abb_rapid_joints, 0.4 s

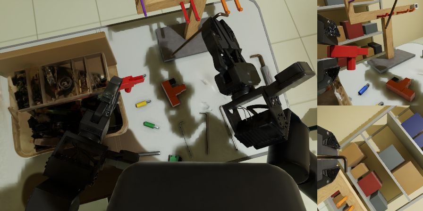R joints 24 -35 16 -151 -51 -3 -40, 421 -165 302, 100 9 0, 7 -81 -59, 7. L joints 25 44 -18 -147 -74 10 -34, 375 89 169, 79 -47 -39, -26 31 -91, 24. Camera 156 24 780, 23 -5 -97, -23 -97 0
T_ROB_R: MoveAbsJ [23.7,-35.0,16.0,-150.9,-50.6,-3.3,-39.6], vmax, fine, tool0;
T_ROB_R: g_MoveTo 6.9;
T_ROB_L: MoveAbsJ [25.4,44.2,-18.0,-146.7,-73.9,10.1,-33.7], vmax, fine, tool0;
T_ROB_L: g_MoveTo 23.8;

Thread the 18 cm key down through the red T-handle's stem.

T_ROB_R: g_MoveTo 0.0;
T_ROB_L: MoveAbsJ [18.7,40.5,-23.2,-144.6,-79.4,6.2,-37.9], vmax, fine, tool0;
T_ROB_L: g_MoveTo 0.0;
